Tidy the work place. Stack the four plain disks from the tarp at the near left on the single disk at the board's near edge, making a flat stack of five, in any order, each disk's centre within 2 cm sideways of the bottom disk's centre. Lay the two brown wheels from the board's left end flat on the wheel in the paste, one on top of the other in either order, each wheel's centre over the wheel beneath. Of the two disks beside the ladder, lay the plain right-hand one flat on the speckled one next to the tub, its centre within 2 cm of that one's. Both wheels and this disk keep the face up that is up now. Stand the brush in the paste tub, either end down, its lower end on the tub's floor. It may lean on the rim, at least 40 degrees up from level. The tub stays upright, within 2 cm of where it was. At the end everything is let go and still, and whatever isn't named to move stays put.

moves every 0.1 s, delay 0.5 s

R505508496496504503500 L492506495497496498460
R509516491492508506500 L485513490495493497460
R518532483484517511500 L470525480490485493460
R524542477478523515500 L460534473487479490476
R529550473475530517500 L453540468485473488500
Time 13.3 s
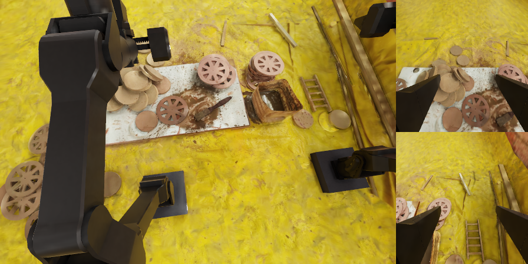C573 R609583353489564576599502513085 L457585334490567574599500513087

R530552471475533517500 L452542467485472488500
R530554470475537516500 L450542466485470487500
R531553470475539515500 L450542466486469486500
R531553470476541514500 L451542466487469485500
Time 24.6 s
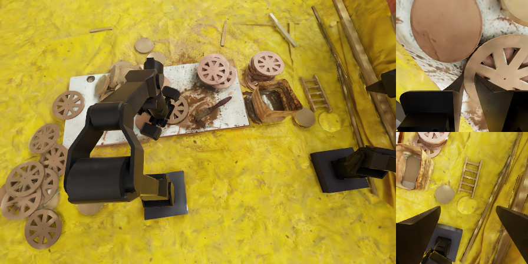C573 R625604319489596527593500538086 L466649309501600501538499592013

L498480499500500500495
L482477498500494500500
L465480495500488500500
L445484495500481500500
L435487495500476500500
L429492499500476500500
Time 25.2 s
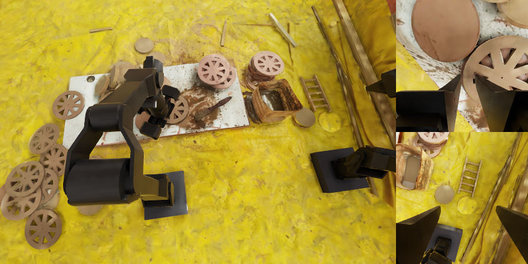C573 R625604319489596527593500538086 L466648310501600501538499592022

L429495503501479500500
L428497505501482500500
L429498505500484500500
L429498506500487500500
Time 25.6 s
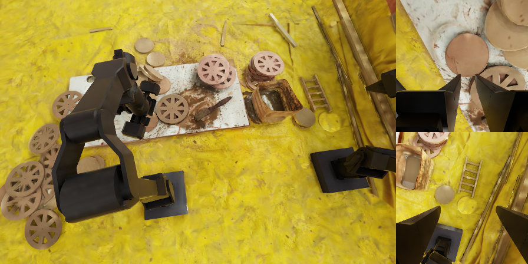C573 R625604319489596527593500538086 L449639308501600501519499598022

L429497507500488500500
L430499509501490501500
L431501510501492501500
L440509508500496500500
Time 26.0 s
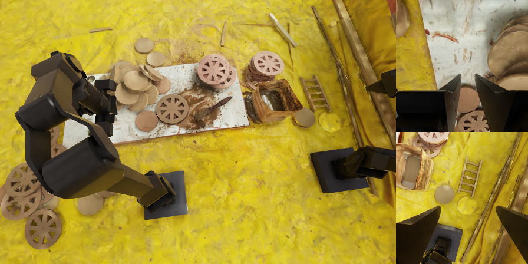C573 R625604319489596527593500538086 L424638308500600501492499600022

L447515506
L464516503
L475513502
L489506501
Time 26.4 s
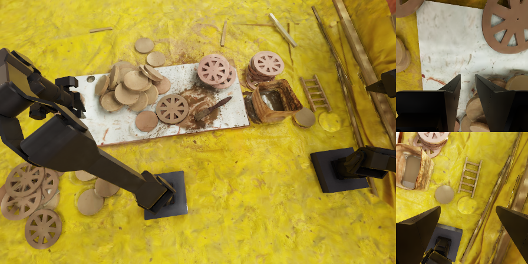C573 R625604319489596527593500538086 L396637311500600502475498597022

L497502501
L500500501
hold
hold
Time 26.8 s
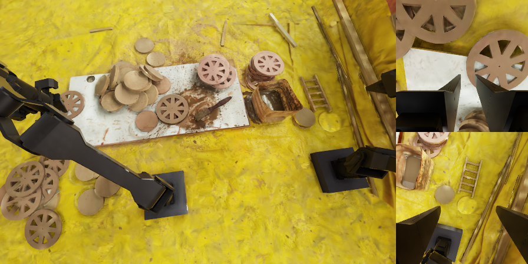C573 R625604319489596527593500538086 L374643313500600501471499596022

hold
hold
L500505500
L500509500500499500500
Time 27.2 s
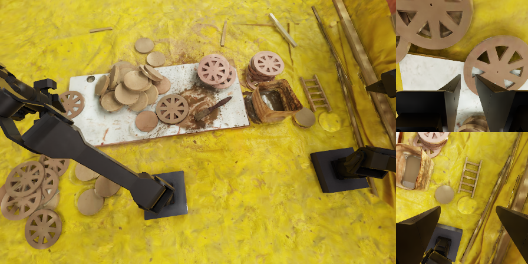C573 R625604319489596527593500538086 L372644314500600501472498596022

L500512500
L499511501499499499500
L500510501
L500508500
L500505500500500500478
L500502500500501500478
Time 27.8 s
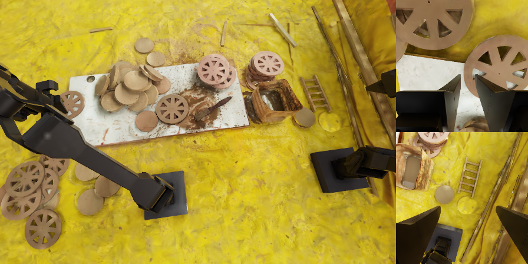C573 R625604319489596527593500538086 L372647314500600501472499596022

L500501500500500500486
L500501500500500500487
L500501500500500500487
hold
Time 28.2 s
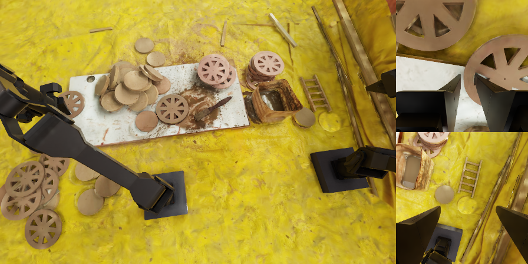C573 R625604319489596527593500538086 L372650314501600501471499596018

L502491499
L503482498
L517479491
L530481484500501501490
L545485475500502500490
L553486470500503500490
L560488471500505500490
L561488476500506500490
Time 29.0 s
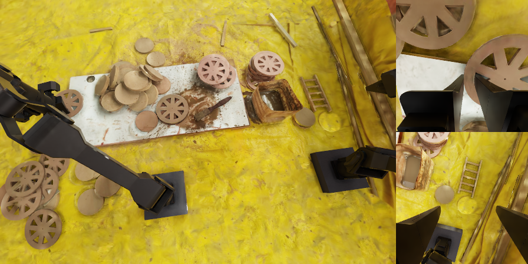C573 R625604319489596527593500538086 L372648314501600501471499596013

L564491483500510500490
L566493489500513500490
L568496497500518500490
L568497502500521500490
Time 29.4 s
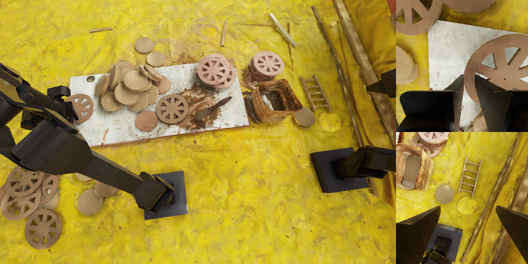C573 R625604319489596527593500538086 L392640303501600500474500597013

L568499507500526500490
L567500510500528500490
L563504512500525500490
L559507513500521500490
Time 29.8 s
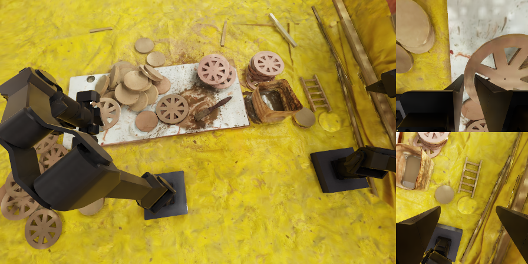C573 R625604319489596527593500538086 L418636297501600500489500599013

L548513519501511500490
L540519523501503500490
L524521517
L513520511
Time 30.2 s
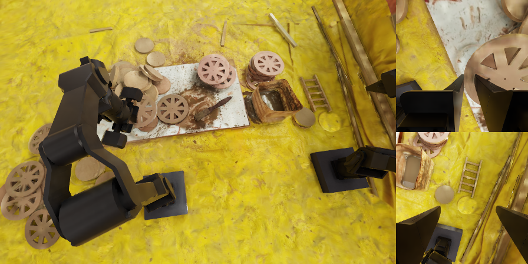C573 R625604319489596527593500538086 L445636300501600500525500597013

L503516504
L501511501
L500505500
hold
